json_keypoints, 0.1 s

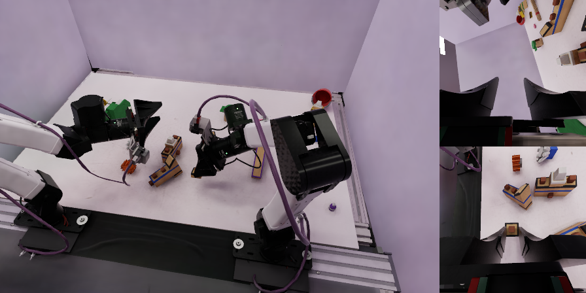R 185 -73 80, -5 85 -52, 98 -5 -19, 31. L 278 62 198, 51 -85 -14, 15 24 -96, 61. Camera -346 -219 727, 70 11 -71, 15 -99 0
{"right": {"points": [190.9, -175.1, 142.1, 159.7, -71.2, 84.7, 209.4, -74.0, 75.1]}, "left": {"points": [216.9, 164.0, 214.6, 283.7, 71.6, 159.4, 271.3, 51.9, 237.2]}}

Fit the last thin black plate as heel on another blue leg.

{"right": {"points": [198.4, -168.5, 155.8, 174.3, -63.9, 98.6, 211.1, -70.2, 85.3]}, "left": {"points": [217.1, 163.6, 211.7, 284.1, 71.9, 155.4, 272.5, 51.7, 233.6]}}
